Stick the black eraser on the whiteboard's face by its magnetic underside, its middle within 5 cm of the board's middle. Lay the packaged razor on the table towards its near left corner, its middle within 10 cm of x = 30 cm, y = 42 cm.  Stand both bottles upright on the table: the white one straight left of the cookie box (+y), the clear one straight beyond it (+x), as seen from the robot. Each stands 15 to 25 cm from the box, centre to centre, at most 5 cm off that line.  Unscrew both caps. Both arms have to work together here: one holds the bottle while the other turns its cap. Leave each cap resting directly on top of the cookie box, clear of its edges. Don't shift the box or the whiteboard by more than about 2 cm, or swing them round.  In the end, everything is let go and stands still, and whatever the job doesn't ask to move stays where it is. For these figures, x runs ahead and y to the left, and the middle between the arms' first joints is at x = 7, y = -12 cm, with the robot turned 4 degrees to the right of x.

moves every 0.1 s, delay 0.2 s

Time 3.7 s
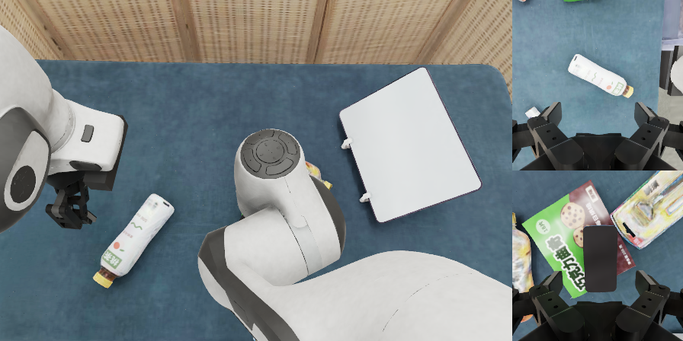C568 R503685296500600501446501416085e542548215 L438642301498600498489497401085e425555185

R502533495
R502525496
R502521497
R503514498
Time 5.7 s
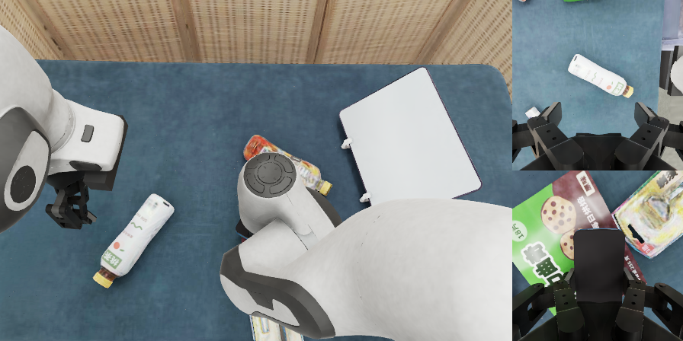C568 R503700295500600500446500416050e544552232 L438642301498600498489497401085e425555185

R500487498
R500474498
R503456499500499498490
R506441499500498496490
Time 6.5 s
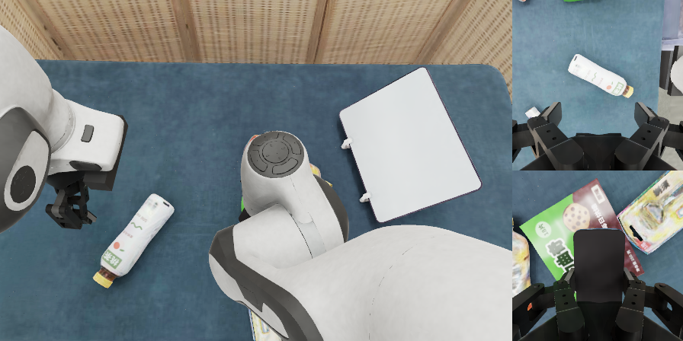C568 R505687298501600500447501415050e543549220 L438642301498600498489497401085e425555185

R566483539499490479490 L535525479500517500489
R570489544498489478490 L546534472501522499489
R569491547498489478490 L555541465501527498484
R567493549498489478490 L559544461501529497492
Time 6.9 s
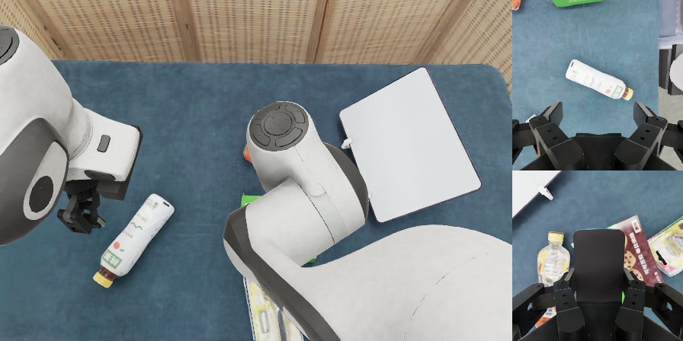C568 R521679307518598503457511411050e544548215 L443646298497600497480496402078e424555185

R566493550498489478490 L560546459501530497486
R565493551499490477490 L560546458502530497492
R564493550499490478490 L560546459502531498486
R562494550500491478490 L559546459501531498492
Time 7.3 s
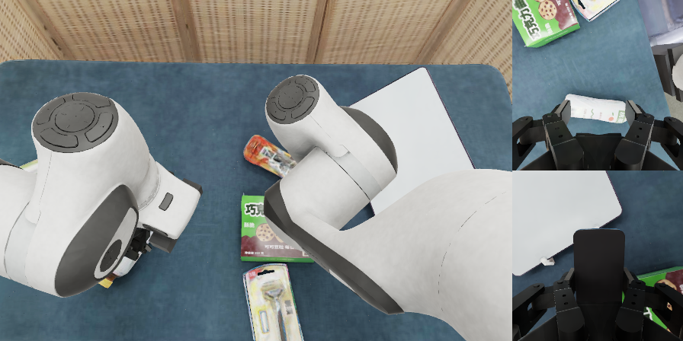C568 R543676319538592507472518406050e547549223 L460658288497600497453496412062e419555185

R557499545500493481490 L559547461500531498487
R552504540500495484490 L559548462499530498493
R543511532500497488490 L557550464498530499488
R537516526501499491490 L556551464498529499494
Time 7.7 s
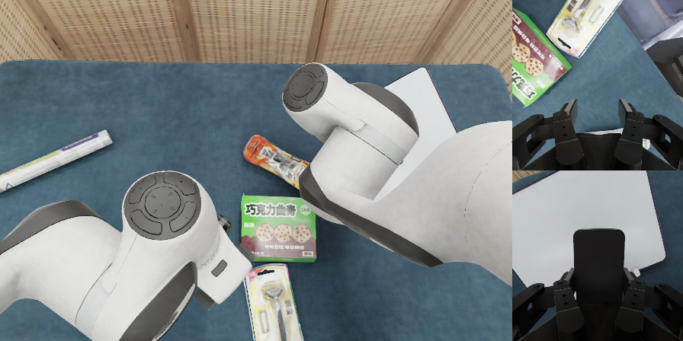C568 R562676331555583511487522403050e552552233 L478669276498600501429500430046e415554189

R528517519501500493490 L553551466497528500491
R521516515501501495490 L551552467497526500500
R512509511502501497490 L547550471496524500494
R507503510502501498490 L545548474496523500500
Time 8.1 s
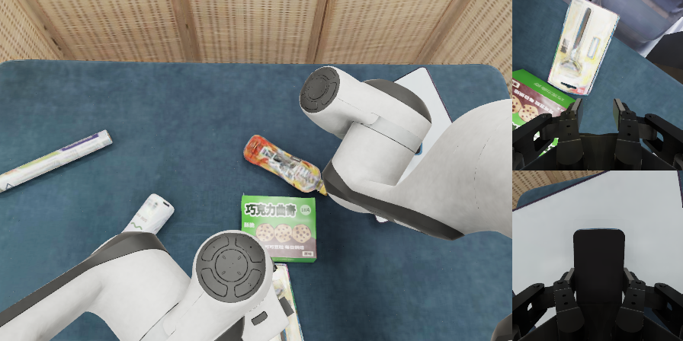C568 R574682337561579512492521403050e556555241 L494683264499600503410501456033e424549204

R503498509503501498490 L540545478496520500500
R502495508503501498490 L535542482497519500500
R502495508503501499490 L529537485497516500500
R502495507502501499490 L524532488497513500500
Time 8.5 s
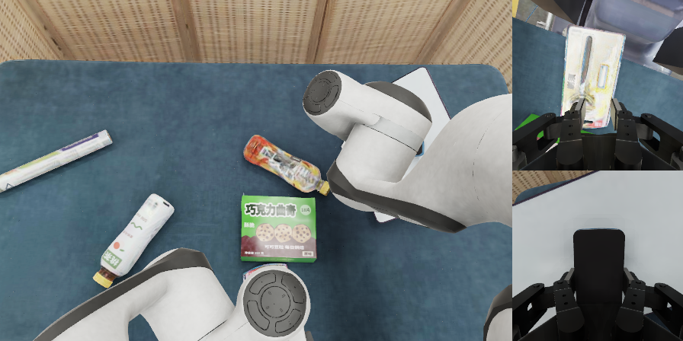C568 R575684337561578512492521402050e557556243 L505695256500600502403501475031e437548217

R502496507 L516522493498508501500
R502496506 L510515496498504501500
R502496506 L506509499
R502496506 L504505500
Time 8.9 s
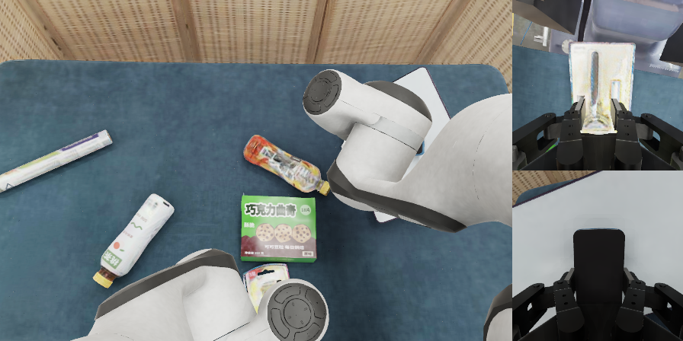C568 R575683337561578512492521402050e557556243 L510701253500600501401500486031e445549225

R502496506 L502504500
R502496506 L502504500
R502497505 L501504499
R502498504 L501504499
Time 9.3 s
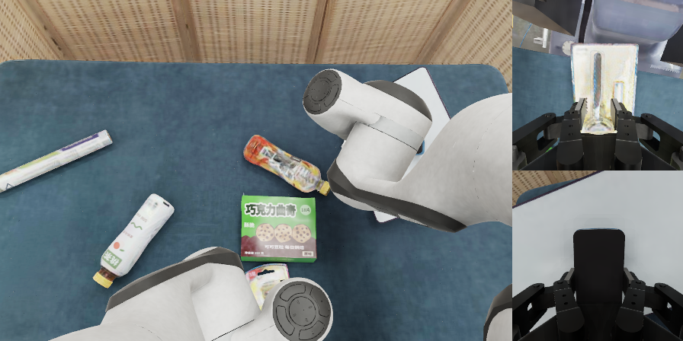C568 R575683338561578512492521403050e557556243 L511702253500600500401500486031e447549227

R501499502 L501504499
L501504499
L501504499
L501504500
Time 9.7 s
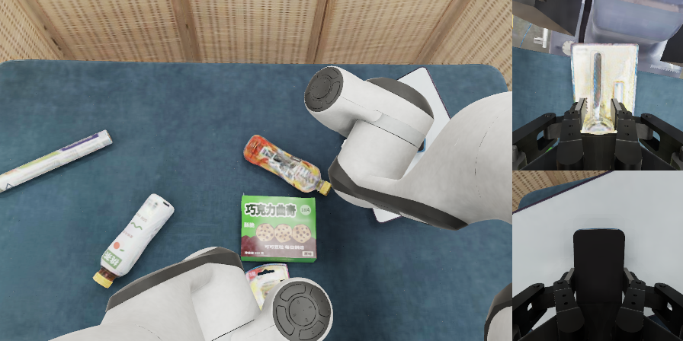C568 R576683339561578513492522403050e557556244 L511702253500600500401500486031e447549227

L501503500
L501502500
hold
hold
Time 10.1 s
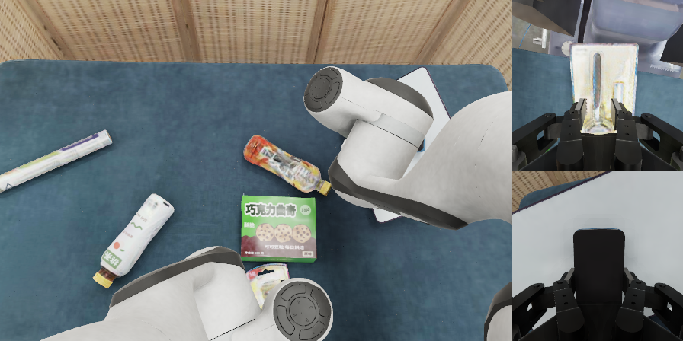C568 R576683339562578513492522403050e557556244 L511702253499600500401499486031e448549227

hold
hold
hold
L501504500
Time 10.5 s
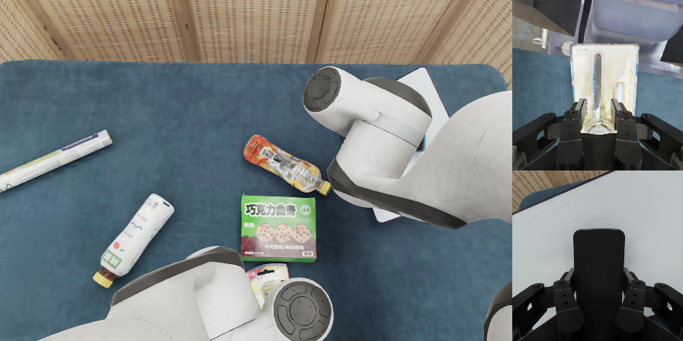C568 R576682339562577512492522403050e557556244 L511702253500600500401500486031e448549228

L501506500
L500508500
L500509499
L500510500
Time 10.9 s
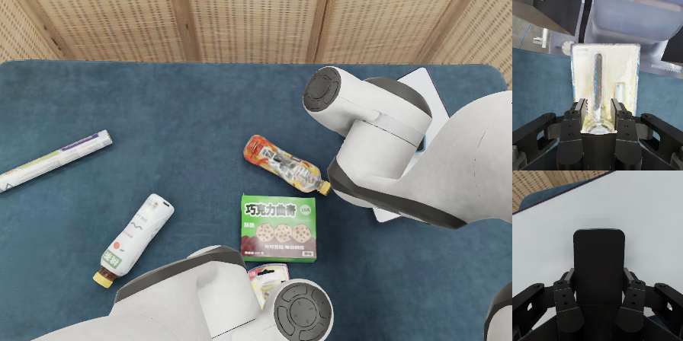C568 R576682339562577512492522403050e557556244 L511703253500600500401500486031e448550229

L500509500
L500510501
L500510502
L500509502
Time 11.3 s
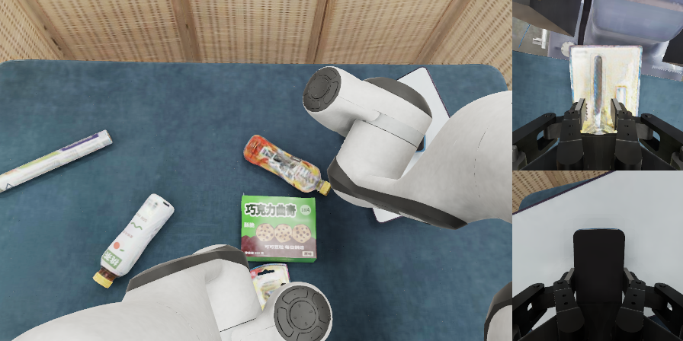C568 R576682339562577512492522403050e557556244 L511706252500600500401500487031e451551231

L500510502
L500510502
L500509501
L501509500
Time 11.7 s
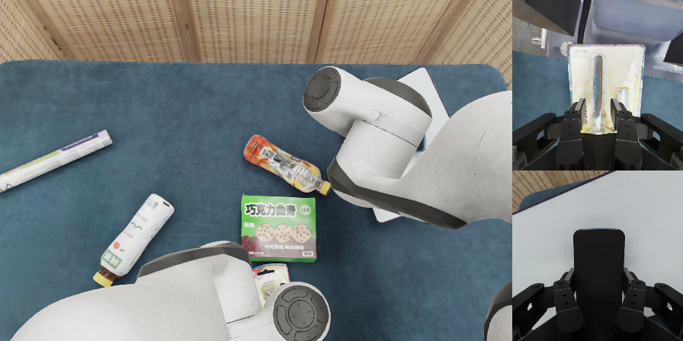C568 R576682339562577512492522403050e557556244 L511709253500600500401500486031e453552235

L501509500
L501509500
L501510500
L501510500
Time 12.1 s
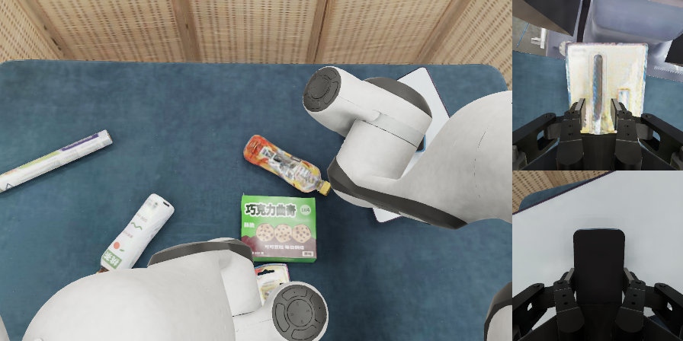C568 R576682339562577512492522403050e557556244 L511711253500600500401500486031e455553237

L501511501
L500500500
hold
L500499500
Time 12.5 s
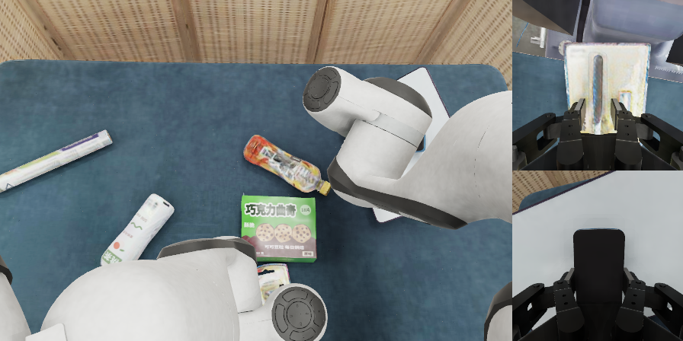C568 R576682339562577512492522403050e557556244 L511712253500600500401500486031e457554239

L499498500
L499497500
L499497500
L498498500
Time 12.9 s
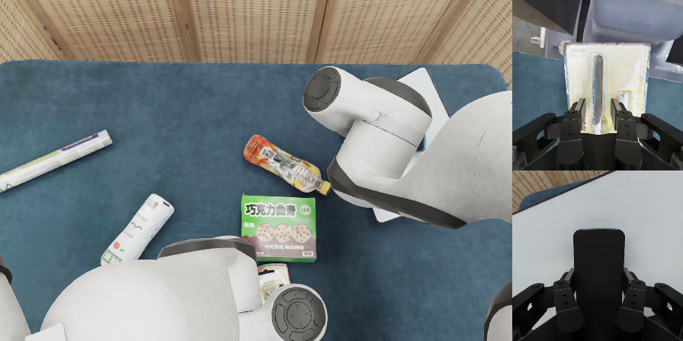C568 R576682339562577512492522403050e557556244 L511712253500600500401500486031e457554239

L498498500
L498498501
L498498501
R502503500 L498497501
R505506501 L498497501
R507509501 L498497501500500500469
R509511502 L498497501500500500469
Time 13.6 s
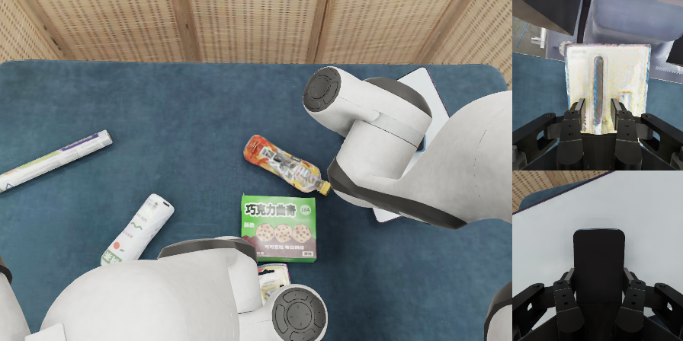C568 R576683339562577512492522403050e557557244 L511712252500600500401500486031e456554239

R509510503 L498497501500500500472
R508509504 L499496501500500500481
R506507504 L498496502500500500490
R504506504 L497496502500500500495
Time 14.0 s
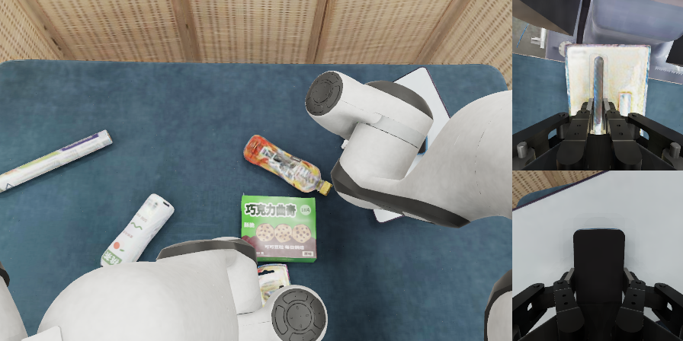C568 R578685339563577512492521403050e558557245 L511712252500600500401500486008e456554238

R502505504 L497486499500500500495
R501503504 L498476495500500500495
R500502504 L496464492
R500502504 L492454492502502502495
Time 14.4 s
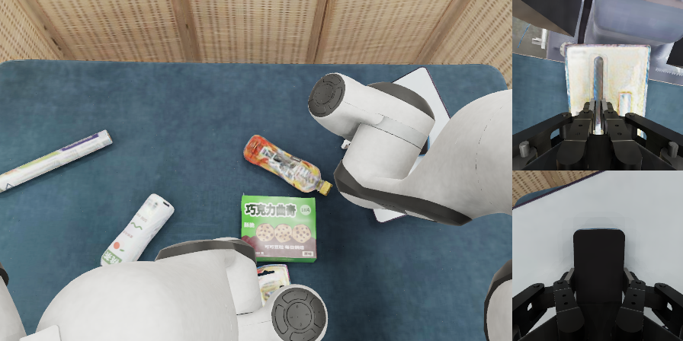C568 R580686339563577511492521403050e559558246 L513711251501600498401501485006e454553236

R500502504 L486448493503502502495
R500502504 L483445495503501502495
R500502504502500501530 L478447501503499501495
R500502503502500501530 L475450505503497501495
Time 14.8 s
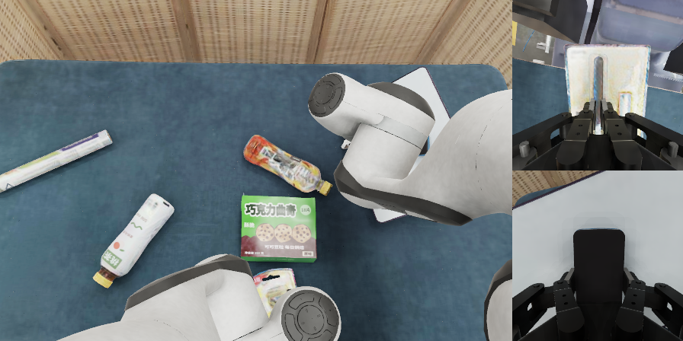C568 R580686339563577511492521403050e559558247 L514702249501600498401500484006e448550227

R500502502501500501530 L465460519502492500495
R499502501500500501522 L457468531501487500495
R491492499500500500515 L448479545500482499495
R483482497500500500507 L442487555499478499495
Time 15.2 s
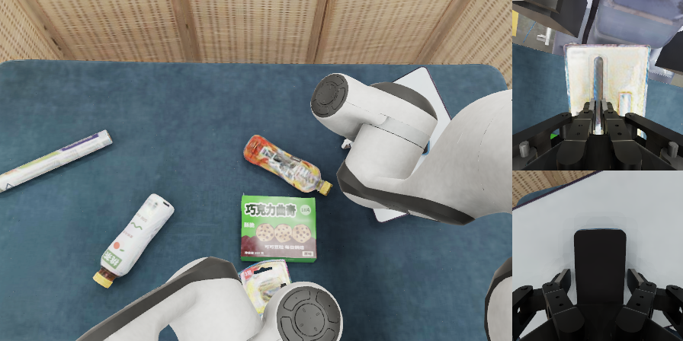C568 R580687340563577512491523403070e559558247 L510690253499600501403500477006e437547214

R475469490500501501500 L438492559498476499495
R470457482499503503500 L437495559498476500495
R476450469499506506500 L435496556499476500495
R485447457498509509500 L434496553499475500495
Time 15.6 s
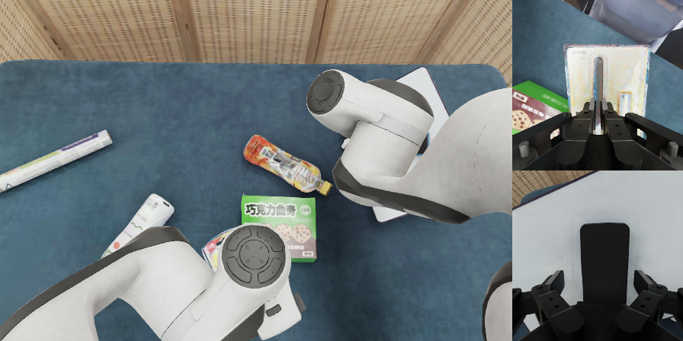C568 R576684341561578514491524403081e558557245 L496687271500600501411501454006e432547211

R497451445498512512500 L432497547499474500495
R506455438498514515500 L430497542499473500495
R511460433499516517500 L427498536498472500495
R514463432500517519500 L426499531498471500495
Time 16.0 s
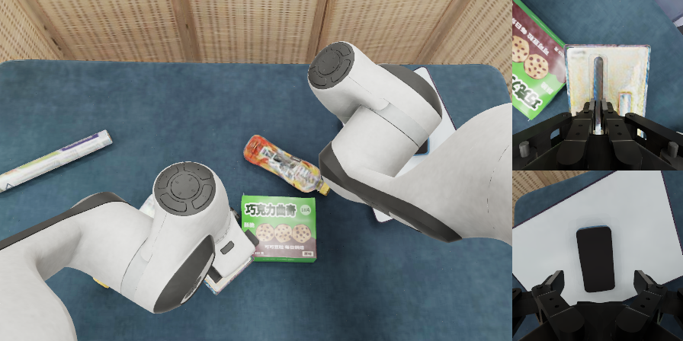C568 R571672335553584509478524405081e554552233 L476686290500600502427501432006e432547213

R514465432502517521500 L424499524498471500495
R512466432502517522500 L422499520498471500495
R510467433503516522500 L421500513499471500495
R508468433502516521500 L420501509499471499495
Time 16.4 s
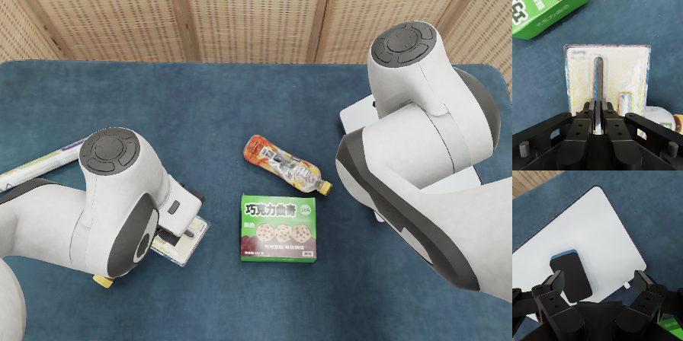C568 R575660318535594500454517413081e549548212 L450686302499600501454501411006e431547216

R504471436501514520500 L420503503499471499495
R500474440501513519500 L420504500499471499495
R496479447501510517500 L421507495499472499495
R494482453501509516500 L421509491500472499495
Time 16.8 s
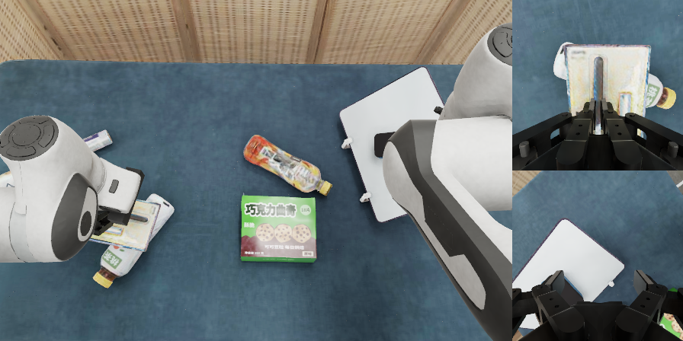C568 R580651306519598499438511422081e547548196 L428687305499600501479500402006e429547218

R491487460501506514500 L422512486500472499495
R490490466500505513500 L423514482500472500495
R488495474500502510500 L425515479499473500495
R487498480500500507500 L427516478499474500495
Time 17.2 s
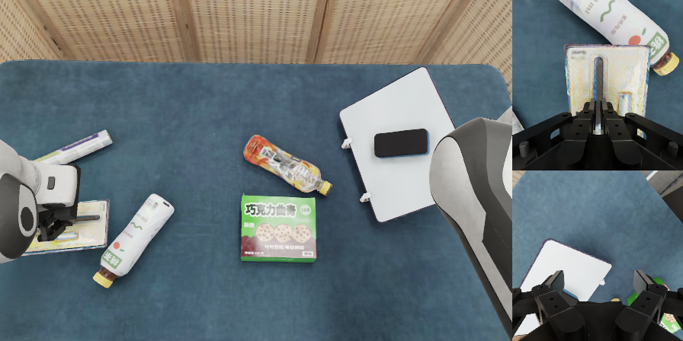C568 R582645296507600500428505431081e545550185 L402689303500600501509501400006e426547222

R486501485499498505500 L434515479500476499495
R486502486499498505500 L439515481500478499495
R486502487499498505500 L449513484500482499495
R486502488499498505500 L456511488500484499495
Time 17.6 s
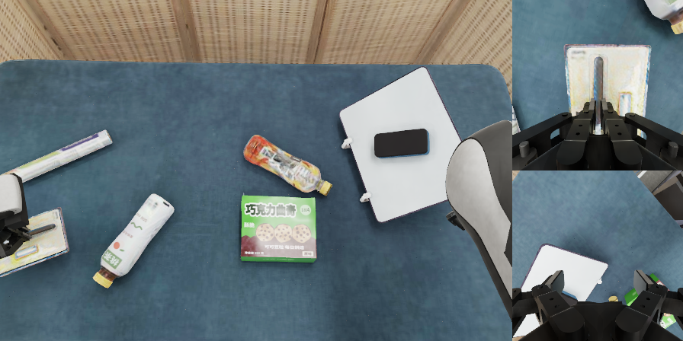C568 R583644293504600500426503433081e545551182 L380693296499600500535500406006e421547227

R486502488499498505500 L466509492500487499495
R486502488499497505500 L473507495500489499495
R486502488499497504500 L485505499501492499495
R486502488499497504500 L493503502501495499495
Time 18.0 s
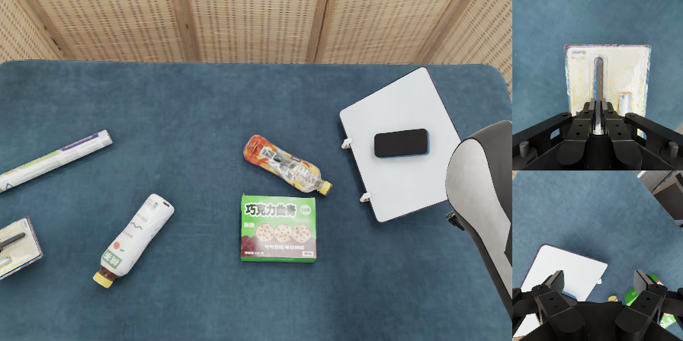C568 R583644293504600500426503433081e545551182 L365696291499600499549500413006e416549233

R486502488499498504500 L499501504501497499495
R486502488499498504500 L502500504
R486502488499498504500 L502499504
R486502488499498504500 L503498504
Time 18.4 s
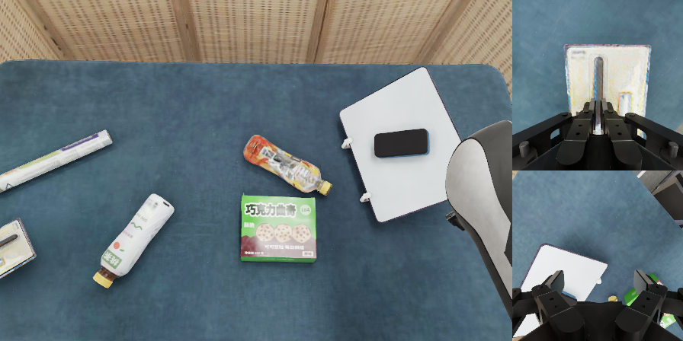C568 R583644293504600500426503433081e544551182 L362698291499600498553499415006e414549235

R486502488499498504500 L503498504
R488501489500498504500 L503498504
R492500492500498502500 L503499504
R495499496 L503499504
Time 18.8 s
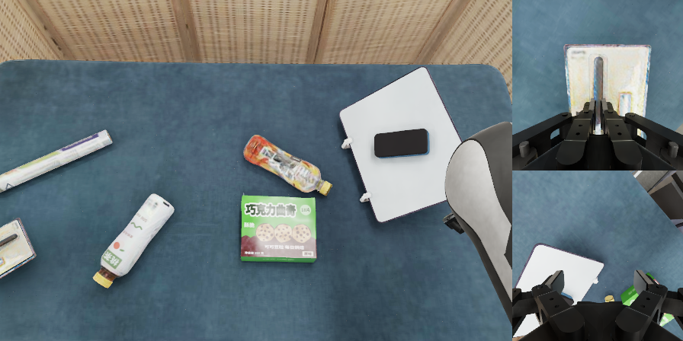C568 R581644291502600500426501432081e544551181 L362698291499600498553499415006e414549235

R497499498 L503499503
R498500499 L503499503
L503499503
L503499503
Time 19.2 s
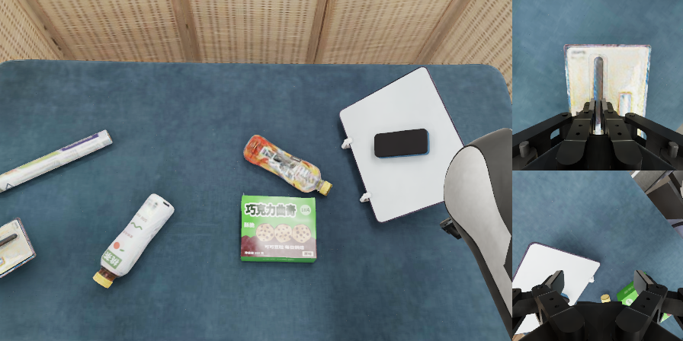C568 R579644290501600500427501432081e544552179 L362698291499600499554500416006e414549235

L503499503
L503499503
L502499502
hold
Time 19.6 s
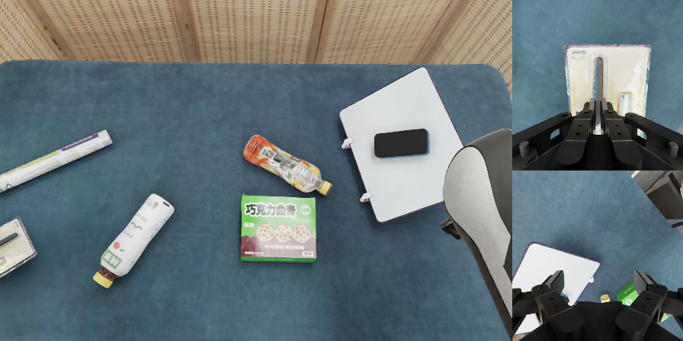C568 R579644290501600500427500431081e544552179 L362698291499600499555500416006e415549235

hold
hold
hold
hold
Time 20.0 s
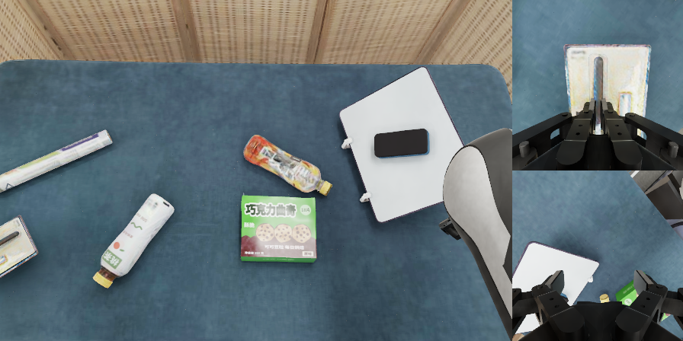C568 R579644290500600500427500431081e544552179 L363698292499600499555500416006e415549235

hold
L500509500
L500519500
L500525499
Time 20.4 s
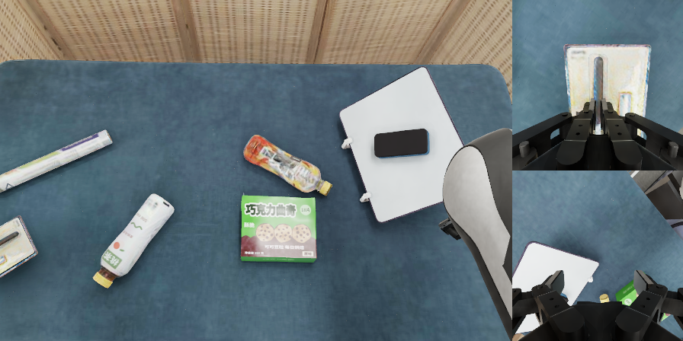C568 R579644290500600500427500431081e544552179 L363697292500600500554500416006e414550236

L501529498
L501527499
L501524500
L501521502
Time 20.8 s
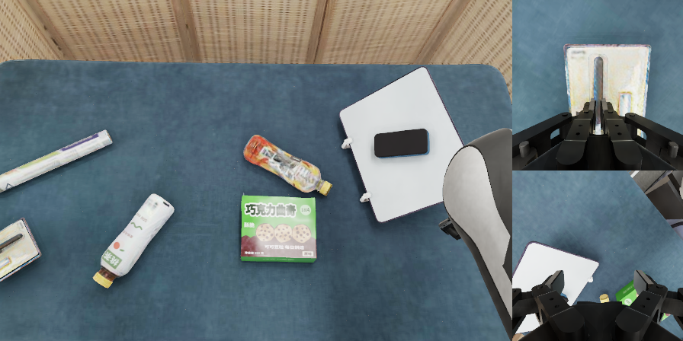C568 R579644290500600500427500431081e544552179 L363702291500600500555500416006e413551240

L500520502
L499515502
L498510502
L498506501
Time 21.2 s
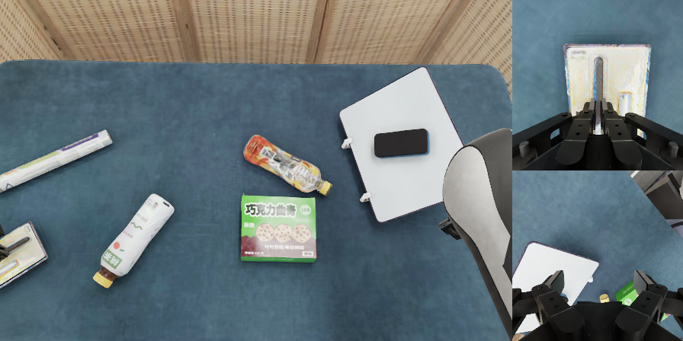C568 R579644290500600500427500431081e544552179 L363708291500600500554500416006e411553246

L498504501
L498503501501500500525
L499503501501500500525
L499503501500500500523
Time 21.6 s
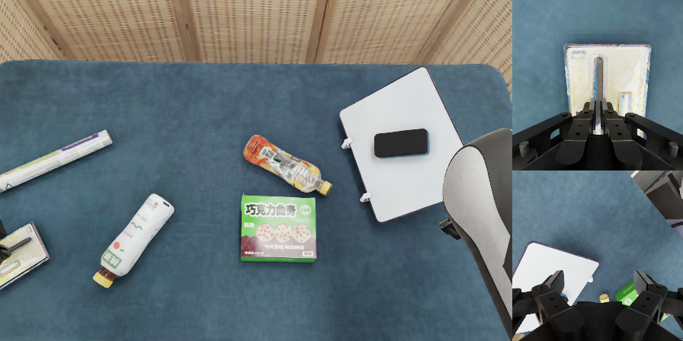C568 R579644290500600500427500431081e544552179 L363709291500600500554500416007e410554248

L499503500500500500515
L499503500500500500506
L500503500
L500503500
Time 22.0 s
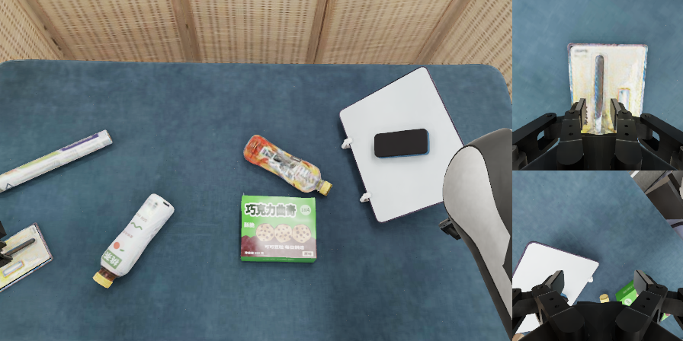C568 R579644290500600500427500431081e544552179 L363709291500600500554500416030e410554248

L500503500
L500503500
L500503500
L499503500
L499503500
L499488500
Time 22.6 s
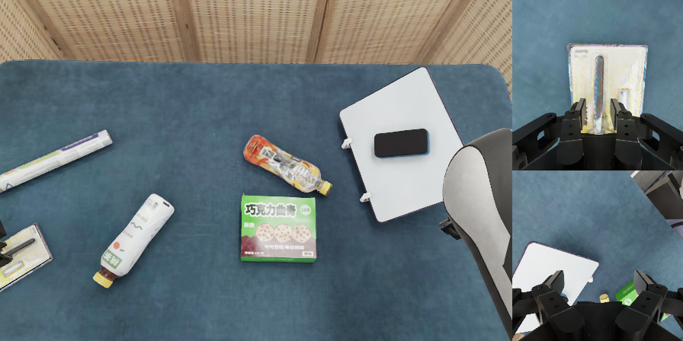C568 R579644290500600500427500431081e544552179 L363709291500600500554500416030e410554248

L500473500
L505453502500501500500
L512435502500501499500
L529433507500504499505
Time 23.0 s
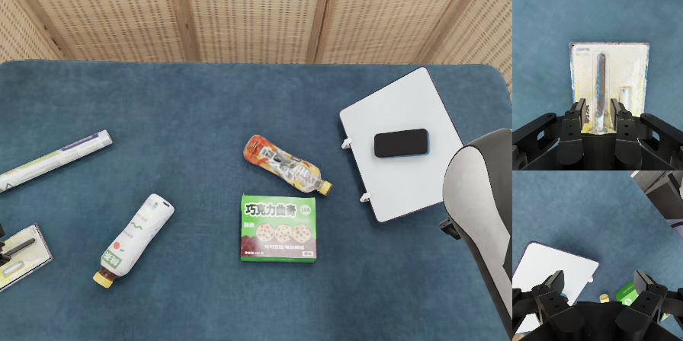C568 R579644290500600500427500431081e544552179 L362708292499600500553500415030e410553246

L544437510500506500505
L565454513500509501510
L581471514500512501506
L590483515499514501510
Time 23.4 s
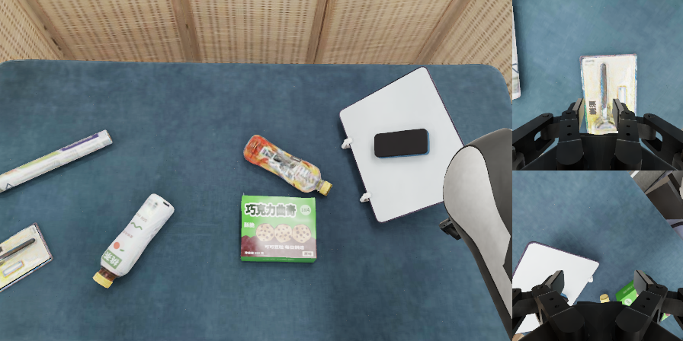C568 R579644290500600500427500431081e544552179 L367692296499600501548501412036e417548231

L592490515498515501505
L589491515498515502510
L587491516498515502506
L585491516499515502511
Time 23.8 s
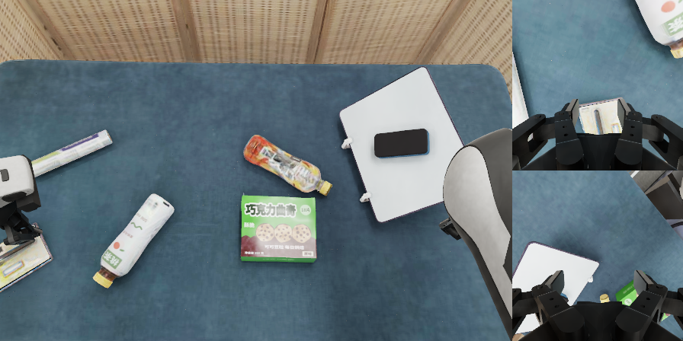C568 R579644290500600500427500431081e544552179 L392687304499600501533501406047e425547223

L585491517499514502506
L584491517499514501511
L583490519499514501506
L582490521498514501512
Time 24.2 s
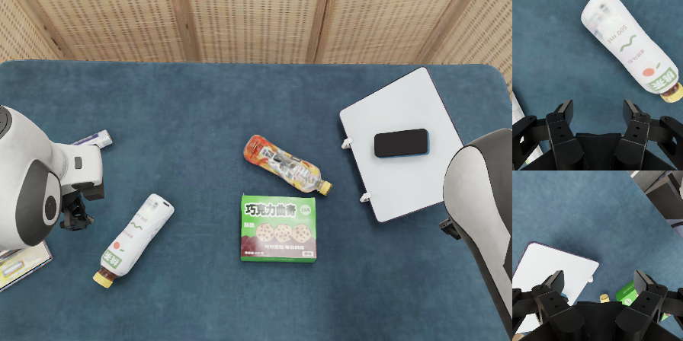C568 R579644290500600500427500431081e544552179 L418686310497600502515502401059e428547222

L581492523498514502508
L581495525497514502512
L581498526497514502506
L581501527496514502509
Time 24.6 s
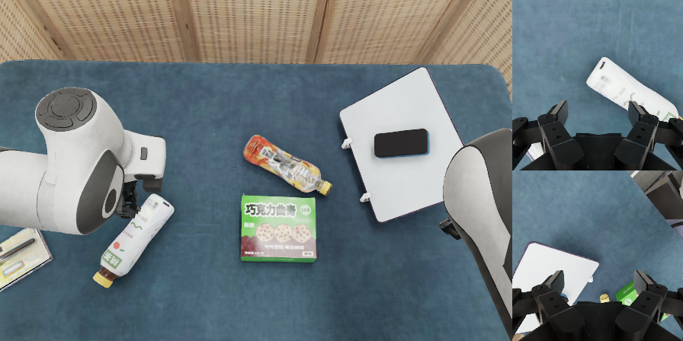C568 R579644290500600500427500431081e544552179 L444683316497600504496504400072e432547224

L580503528496514503500
L579506530497515504507
L577508531497515504500
L576511532498516505500
